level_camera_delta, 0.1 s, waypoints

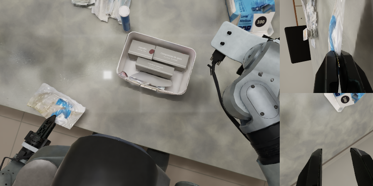R 248 406 114, 42 84 35, 42 -52 74, 30. L -268 625 -35, 43 34 83, -15 94 -31, 3. Camera 695, 0 100 7, 100 0 0

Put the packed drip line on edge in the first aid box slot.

R500500500500500500501 L511499511504510497497
